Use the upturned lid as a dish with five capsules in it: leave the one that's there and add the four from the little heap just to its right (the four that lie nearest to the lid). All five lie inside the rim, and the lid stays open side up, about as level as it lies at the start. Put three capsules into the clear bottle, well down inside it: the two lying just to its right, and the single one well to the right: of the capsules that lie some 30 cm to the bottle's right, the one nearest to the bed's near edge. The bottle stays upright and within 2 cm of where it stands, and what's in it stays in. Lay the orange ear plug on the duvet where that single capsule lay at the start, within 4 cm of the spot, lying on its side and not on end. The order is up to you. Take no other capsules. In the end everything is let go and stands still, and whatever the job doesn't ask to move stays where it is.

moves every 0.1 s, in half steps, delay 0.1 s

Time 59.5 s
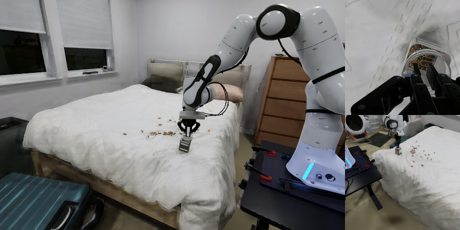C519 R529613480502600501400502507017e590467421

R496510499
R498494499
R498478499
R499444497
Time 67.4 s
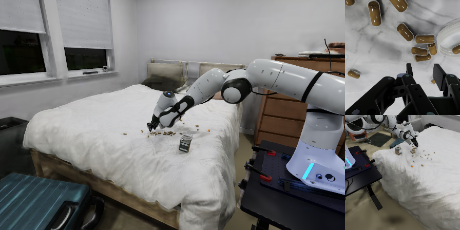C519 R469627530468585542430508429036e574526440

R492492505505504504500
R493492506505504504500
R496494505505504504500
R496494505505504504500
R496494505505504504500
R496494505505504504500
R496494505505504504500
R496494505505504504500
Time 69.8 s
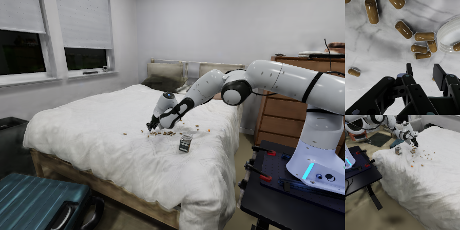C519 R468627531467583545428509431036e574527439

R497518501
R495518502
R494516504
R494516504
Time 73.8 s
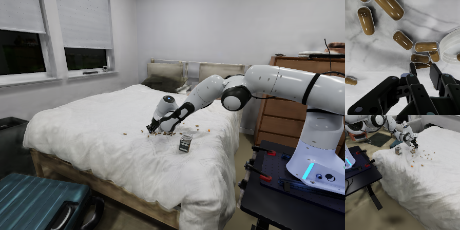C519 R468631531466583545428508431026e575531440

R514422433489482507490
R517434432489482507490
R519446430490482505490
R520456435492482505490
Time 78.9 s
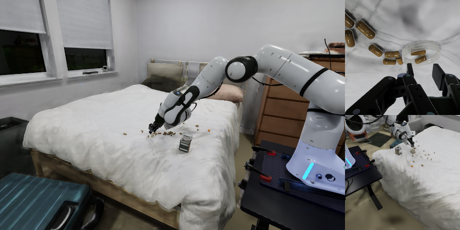C519 R471624514455584530439496421034e578509443

R496506505
R496504505
R497490503
R497478501
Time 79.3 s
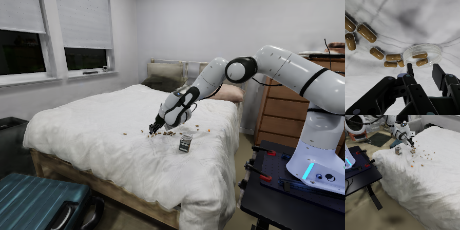C519 R471625514455584530439496421034e578509443

R500472500501496498500
R503468499502490494500
R506468500504478489491
R513474500506468483491
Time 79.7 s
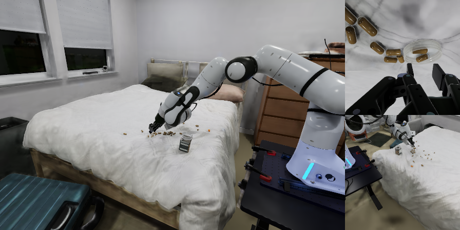C519 R470623515454583531441498419033e578509444

R517482500508460477493
R519486501507456475500
R516488502508452473500
R512488502508452473500
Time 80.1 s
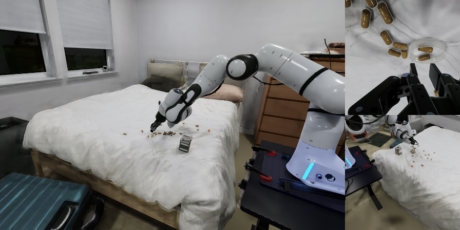C519 R472622516456586528458508410025e580507446

R509488505510452474500
R507488505510452474500
R506490507510452474500
R505490508510452474500
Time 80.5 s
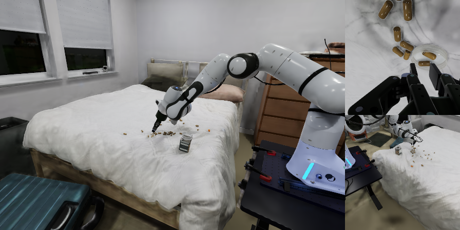C519 R473622517460588525480518404025e582507449

R507492511509452476500
R506494513511454476500
R505496515511454476500
R505498517511454476500
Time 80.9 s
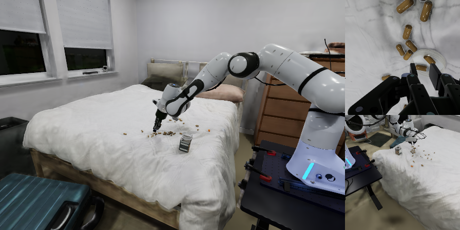C519 R475621517467592521510526404025e584507451

R502500518511454476500
R502500518511454476500
R503500520513454477500
R503500520513454477500
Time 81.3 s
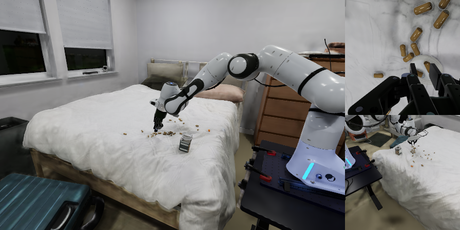C519 R476622518472594520532529410025e584508451

R503500520513454477500
R502498522511454476500
R504498523511454476500
R504496523511454476500
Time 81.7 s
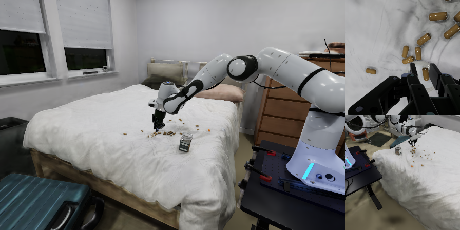C519 R477622519478595521560530426025e583511451

R504498523512458479500
R504500523511462481500
R501502520508470484500
R500504517505478487500
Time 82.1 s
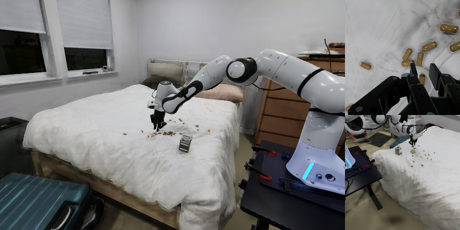C519 R478623521483596523577528443025e583514451

R497508514503488491500
R497510514502494494500
R497510514
R498506512
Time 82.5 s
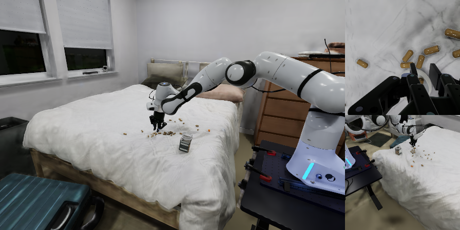C519 R478625522484596524583526450025e582517451

R500500513
R500494513
R500492511
R500490511
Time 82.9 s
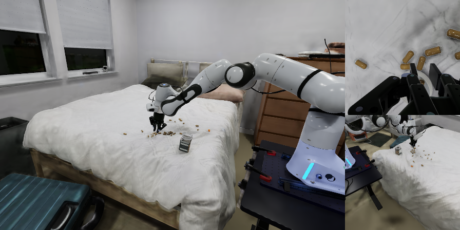C519 R477626522484596524583526451025e582519451

R501492509
R503492510
R503494510
R503494510
R503494510
R504492508
R504492508
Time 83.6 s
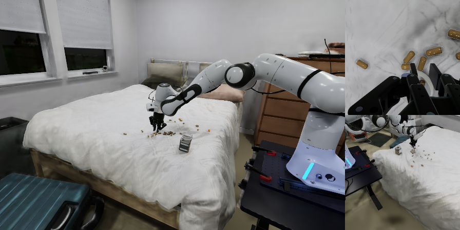C519 R477626522484596524583526451025e582519451

R502492507
R502494505
R500496504
R500496504
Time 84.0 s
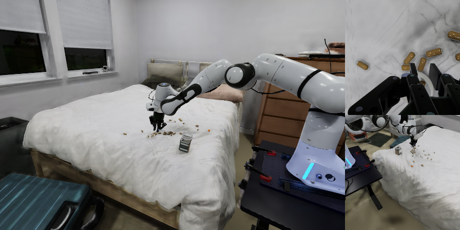C519 R477626523485596524583526451025e582519451

R500496504
R500496504
R502496505
R500496504
R500498504
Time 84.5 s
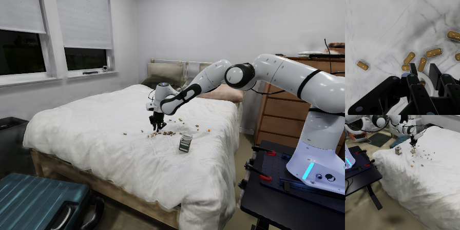C519 R477625523485596524583525450025e582520451

hold
hold
hold
hold
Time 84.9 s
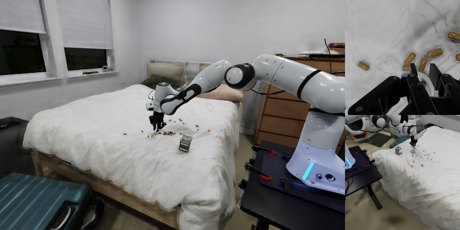C519 R477625523485596524583525450025e582520451

hold
hold
R502506501
R502514501
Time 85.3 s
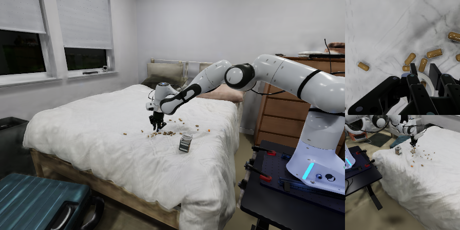C519 R477625523486596524583525450025e582520451

R501522498
R499526497
R498524499
R496522500
